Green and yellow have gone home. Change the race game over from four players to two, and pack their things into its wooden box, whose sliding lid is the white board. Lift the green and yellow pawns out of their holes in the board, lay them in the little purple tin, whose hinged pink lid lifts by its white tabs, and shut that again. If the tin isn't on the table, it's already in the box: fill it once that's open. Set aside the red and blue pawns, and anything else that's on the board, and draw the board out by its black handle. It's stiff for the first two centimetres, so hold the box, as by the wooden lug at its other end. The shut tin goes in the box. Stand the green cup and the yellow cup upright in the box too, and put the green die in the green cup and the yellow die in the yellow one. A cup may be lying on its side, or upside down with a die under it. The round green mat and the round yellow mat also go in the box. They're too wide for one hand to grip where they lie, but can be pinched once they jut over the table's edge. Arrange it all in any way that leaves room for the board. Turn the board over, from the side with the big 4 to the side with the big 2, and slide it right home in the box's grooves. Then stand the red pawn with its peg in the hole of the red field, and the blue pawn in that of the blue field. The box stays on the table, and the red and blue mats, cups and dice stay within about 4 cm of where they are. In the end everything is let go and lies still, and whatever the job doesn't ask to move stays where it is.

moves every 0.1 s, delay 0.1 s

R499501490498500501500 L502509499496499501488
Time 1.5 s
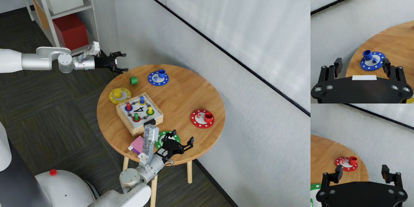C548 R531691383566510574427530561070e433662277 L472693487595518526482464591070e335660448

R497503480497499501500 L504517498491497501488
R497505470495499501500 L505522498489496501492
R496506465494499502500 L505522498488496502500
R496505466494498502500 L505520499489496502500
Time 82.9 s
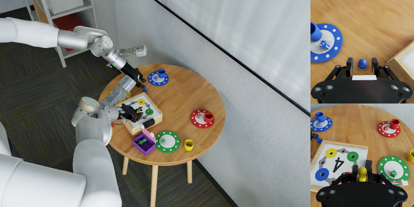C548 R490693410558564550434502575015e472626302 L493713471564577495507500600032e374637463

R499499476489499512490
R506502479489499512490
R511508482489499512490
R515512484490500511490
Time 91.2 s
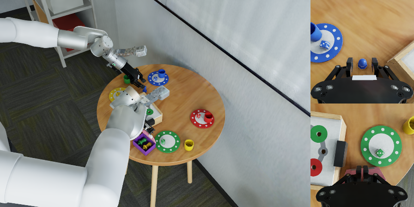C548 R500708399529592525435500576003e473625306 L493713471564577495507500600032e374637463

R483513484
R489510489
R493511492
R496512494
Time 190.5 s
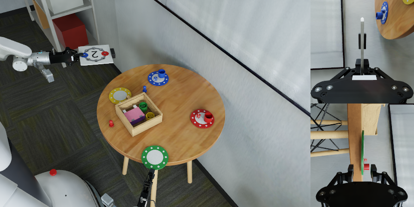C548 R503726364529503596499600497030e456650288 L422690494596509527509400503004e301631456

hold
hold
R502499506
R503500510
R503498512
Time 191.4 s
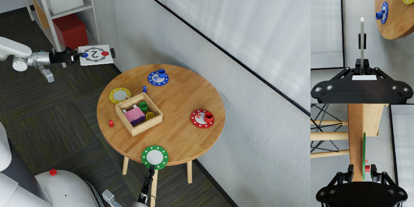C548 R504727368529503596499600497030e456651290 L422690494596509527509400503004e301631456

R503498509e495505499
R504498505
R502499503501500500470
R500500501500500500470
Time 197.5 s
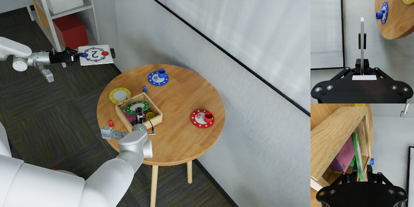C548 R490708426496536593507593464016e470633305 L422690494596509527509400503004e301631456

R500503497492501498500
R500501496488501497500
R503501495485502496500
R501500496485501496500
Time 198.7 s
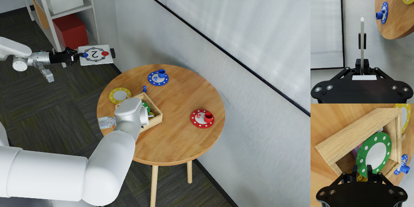C548 R490712421502578563515562423016e474621311 L422690494596509527509400503004e301631456

hold
hold
R500491493 L507498491502504502496
R502483486 L514495483503508504496
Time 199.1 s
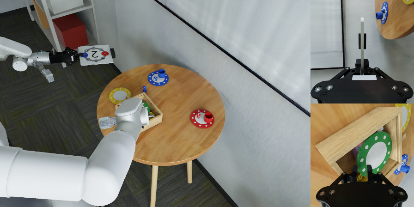C548 R490712420502578563515562423016e474620310 L422690493596510527510400502004e301630456

R506475483500503502500 L520492475505511505496
R506469483500505504500 L523491472506513506497
R505472488501505503500 L519492477504511505496
R506479491501507505540 L519491478504511504496
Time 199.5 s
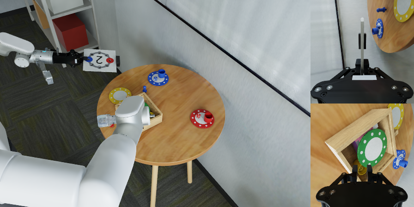C548 R491703414501578562509562422016e475616302 L429687484598516513517402493004e303627460

R504483490500510508540 L521492473505512504496
R506485492500509506540 L518491477505510503496
R505485492501509506522 L518491478505511502496
R505484490501511508510 L521491474505513503496
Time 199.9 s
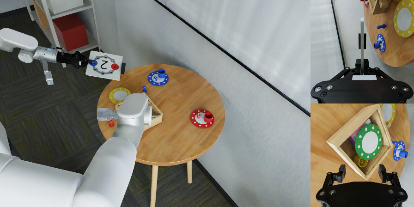C548 R492697410501578562493562422063e475613297 L436685474597522498522404483004e306627462

R505486491500509507500 L519491479504511502496
R505485492500509507500 L520490478504511500496
R505484491500511508500 L522492474505513501496
R506486491501509506500 L519492479504510501496
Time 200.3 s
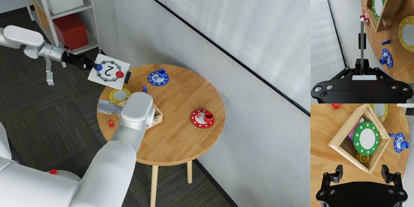C548 R493691406501579562474560424069e474612292 L444682464595526482521406473004e310630464

R505485491501509507500 L519490481504510500496
R505484489500511509500 L521491475504514500496
R506485492500509506500 L519492480503511499496
R505486492500509506500 L520491481504510499496
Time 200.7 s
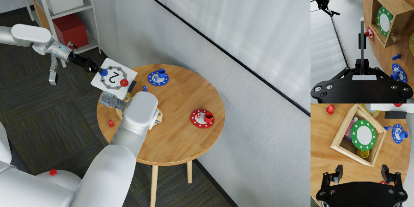C548 R495686402501578562457556429069e473611288 L452679454590529467516408464004e317636464

R504484490500511508500 L521493475504513499496
R505486492500509507500 L519491479503511498496
R505485492501509507500 L519491480503511498496
R505484490500511508500 L522491476503514497496
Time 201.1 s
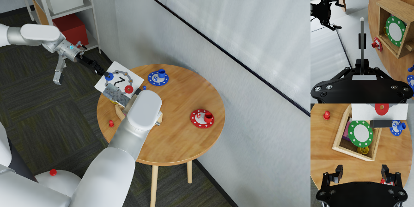C548 R496681399500579562442550436069e472609284 L459677445584530454509410457004e327641464

R506486491500509506500 L520491479502511497496
R504489494501506504500e497503493 L517493482502509497496
R503492495500505504500e497503494 L515494482502510497496
R501495496500504504500 L515494483501509498496
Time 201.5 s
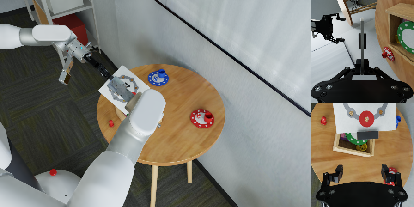C548 R498676396501579562431545444069e471609281 L465674436576529442498412453004e338645464

R501496497500503502500 L513495488501507498496
R502497497 L508496492501504499496
R500498498 L507497493501503499496
L506497492500504499496e511494504
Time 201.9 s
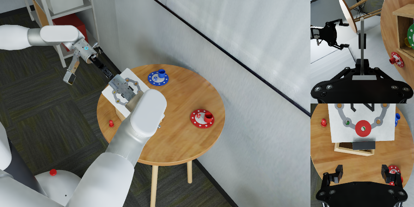C548 R498675395501579562428543446069e470609280 L469673431571529436491413452004e345646464

L506498492500504499496e511493505
L506499495501503499496
L506498496501502499496
L505498494500503499496
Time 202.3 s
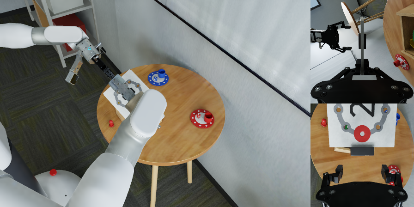C548 R498674395501579562428543446069e470609280 L471672429568528432488413452004e349644465

L504498494500503499496
L503499497
L502499499
hold
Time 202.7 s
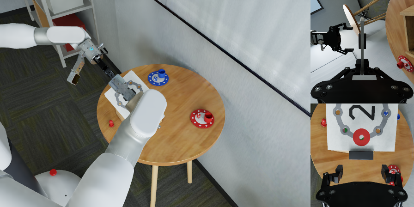C548 R498674395501579562428543446069e470609280 L473671427567528431486414452004e351644465

hold
hold
R499506506
R498511512
R497515514
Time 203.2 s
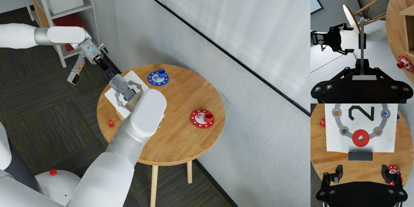C548 R498675396501578562427543446069e471609281 L473671427566528431486413452004e351644465

R497515511
R498513509
R499511507
R499510505
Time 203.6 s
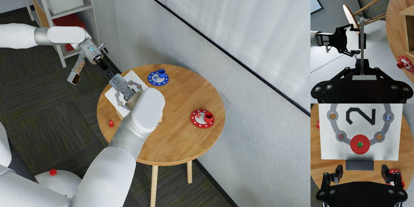C548 R497679401501578562428543446069e472611285 L473671427566528431486413452004e351644465

R499509504
R500509504
R500510504
R500509504
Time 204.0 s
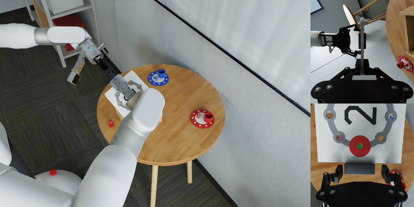C548 R497681403501578562427543447069e473612287 L473671427566528431486413452004e351644465

R499506503500500501460
R499504501500500501460
R499503500500500500460
R500502500500500500460
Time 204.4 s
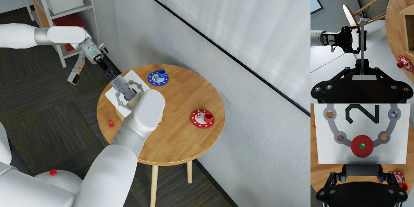C548 R497683403501579562427542447050e473613288 L473671427567528431486414452004e352644465

R500502501500500500460
R500502501500500500460
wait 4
L499499499500500500524
L500499499500500500524
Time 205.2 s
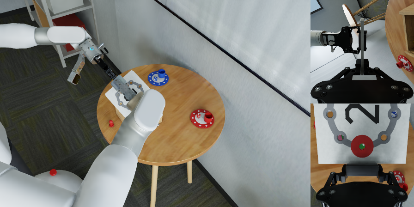C548 R497683403501579562427542447050e473613288 L473672427567528431486414452006e352644465

L500500500500500500518
L500502502500500500505
L500502502
L501502501
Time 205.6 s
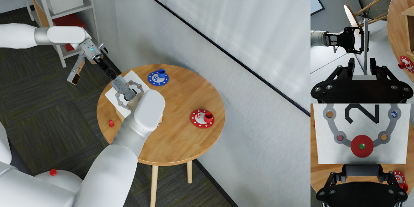C548 R497684403501579562427542447050e473613288 L473671427566527430485413453027e351644465

hold
L495498506
L490496511
L489496512
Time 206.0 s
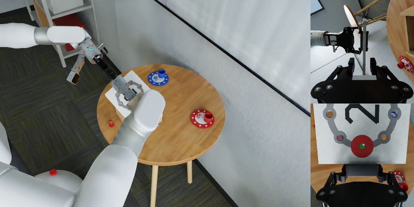C548 R497684403501579562427542447050e473613288 L472671428566527430485413452027e351644466

L494497505
L495498504
L495497505e494490507
L494497506e494489507
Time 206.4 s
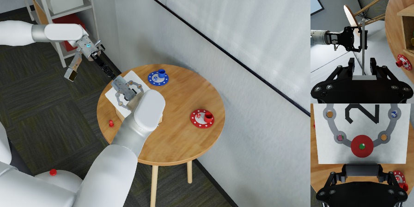C548 R497684403501579562427542447050e473613288 L469670431566527430485413452027e348642467

L495497505
L495497504
L495496505
L496497504
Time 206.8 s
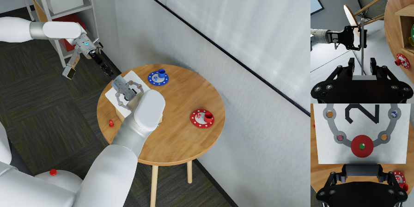C548 R497684403501579562427542447050e473613288 L467669433566527430486413452027e346640469

L498498501
hold
hold
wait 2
R503501490499504502490 L502499504500497502518
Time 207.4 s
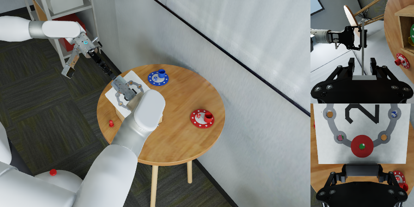C548 R497684403501579562427542447050e473613288 L466669434566527430485413452027e346639469

R506503481498508504490 L503500507500494505517
R509506471497512506490 L504500510501491509511
R510507467497514507490 L506500513501489511500
R508505477498510504490 L504498508500493506500
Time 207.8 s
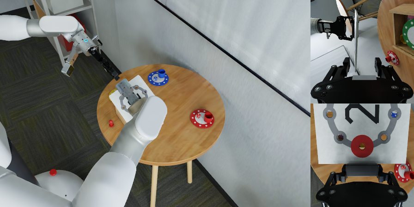C548 R500685395503581559418536455050e471613283 L468669438570535438500413451043e344638470

R507504477498510504490 L504499509500493506500e498490505
R508505471498513506490 L506501513501489509500e498488507
R508505476498510504490 L504500510502492507500
R507505476498510504490 L503499507500492507500
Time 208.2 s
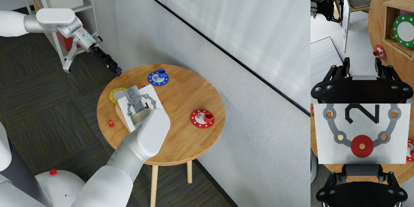C548 R503687384507583556409528468050e468613276 L470669442574543448516414452044e344635471

R508505472499514506490 L506501512500489509500
R509505476499511504490 L505499508501493506500
R508505476498510504490 L505499508500492505500
R508506471498513506490 L506500512500488508500
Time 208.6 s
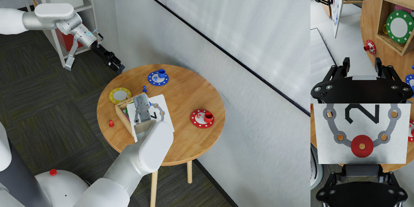C548 R506689375509585553404521483050e465612271 L472669447575551458532417455044e344634472

R508505476499510503490 L504500508500492506500
R507505476499510503490 L503498504500495503500
R508506471498514506490 L503500505500494504500
R509505475498511504490 L503499502500496503500
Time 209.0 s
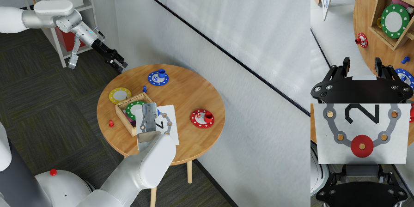C548 R509691364512586549401515499050e462612266 L473670451575558467544420460044e345633472

R509505476499511503490 L502499499493493503500
R509506470499514504490 L501500499486489505500
R507505475498510503490 L500502499490493504500
R507505476499511503490 L500501500484487507500
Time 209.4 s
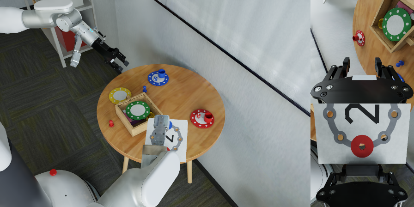C548 R513693354515588545402509515050e459611261 L474669451575558469552419474044e345634472

R510506471499514505490 L500501500472478512500
R508506473498511503490 L500501499480484508500
R509505475499511502490e491502491 L500501499480484508500
R508506470500514504490 L500501498471478512500
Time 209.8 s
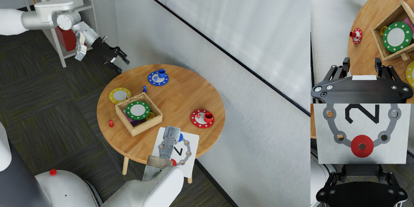C548 R516695344518589541405505531050e456610258 L474669451575559470564425514044e345635471

R507506475499511504490 L500500499480485508500
R507505478499509503490 L500500499479484508500
R507504480500510502490 L501500499469476512500
R505504483499507501490 L501501499466473514500
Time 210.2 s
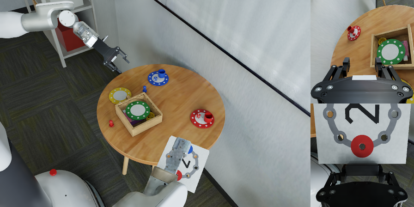C548 R519697335520590539411500546050e454610256 L474669451575559469564449558044e344639469

R501502493 L500501499466473514500
L500500499474479510500
L500500499481485507500
L502510502490489505500
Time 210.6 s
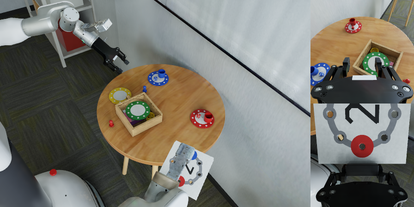C548 R520697332521590537413500549050e453610255 L474670451575559470542493590044e345645465

L504521506498491505500
L504531509499490506500
L505535511499489507500
L504535509500490507500
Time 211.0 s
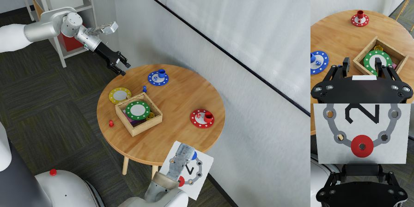C548 R520697332521591537413500549050e453610255 L476678454574563479528500596044e348650461

L504533509500489506500
L504536509499488506500
L504535509499489506500
L504534510500489506500
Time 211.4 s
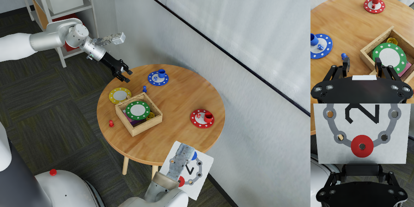C548 R520697332521591537413500549050e453610255 L478691459571570491512502599044e351655455

L504534511500488506500
L504534509500488506500
L504534510500488505500
L503531509500489504500
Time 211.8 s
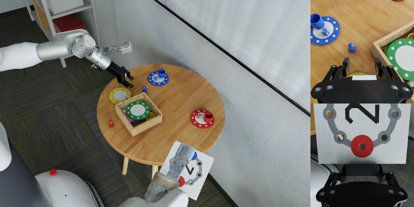C548 R520697332521591537413500549050e453610255 L480704464566575503494501600044e357660449

L502528508500491504500
L502522505499493503500
L502518504499495502500
L502514503500497501500e504499500
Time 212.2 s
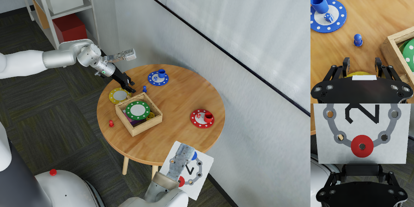C548 R520697332521591537413500549050e453610255 L481715466562578511482501598044e361662443

L501512502e502498502
L500510501501499501500
L499509502
L501508500
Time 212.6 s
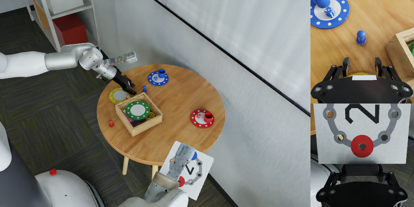C548 R520697332521591537413500549050e453610255 L481719467561578513479500598044e362662443

L500509500500499501500
L500509499
L501505500
L500503500
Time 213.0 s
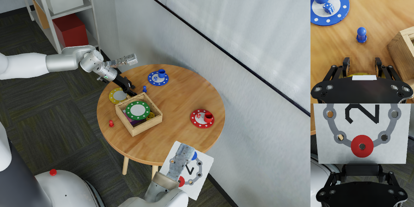C548 R520697332521591537413500549050e453610255 L481722468560579513478500598044e363663442

hold
hold
hold
hold
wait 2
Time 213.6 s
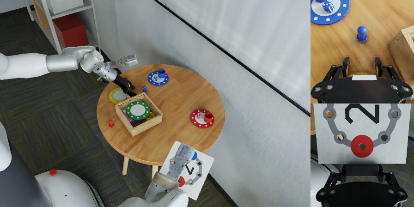C548 R520697332521591537413500549050e453610255 L481722468560579513478500598044e363663442

hold
L500503500
L500506499
L500506499
L499505499
L499505500
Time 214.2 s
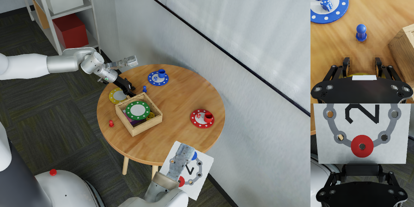C548 R520697332521591537413500549050e453610255 L481724468560579513478500598044e363663441

L499505500
L499505499
L500504499
L500504499
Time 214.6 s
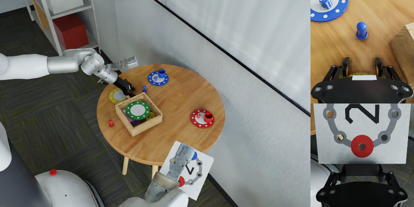C548 R520697332521591537413500549050e453610255 L481725468561578513478500598044e363663441

L499505499
L498506499
L500500500
L500500500500500500500
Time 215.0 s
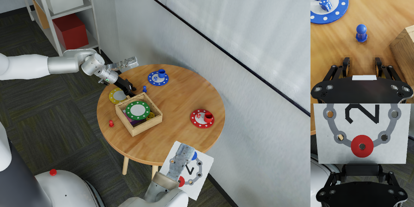C548 R520697332521591537413500549050e453610255 L482725468561578514478500598044e364663441

hold
hold
L495502499
L491503499
